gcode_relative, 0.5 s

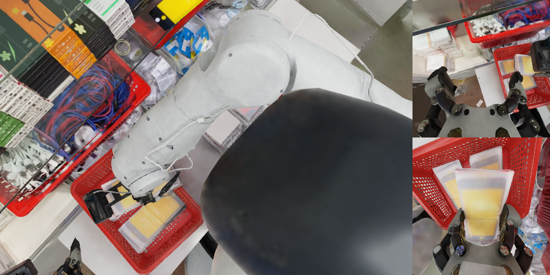R 340 113 111, 7 23 -97, 94 -33 -1, 80. L 359 334 224, 79 -25 -56, -29 -96 1, 120. Camera 169 49 1100, 13 -14 -98, -74 -67 0

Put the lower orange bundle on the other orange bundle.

T1 G91 G1 X29.0 Y33.9 Z-23.6 A0.2 B-0.4 C17.6 S39.0
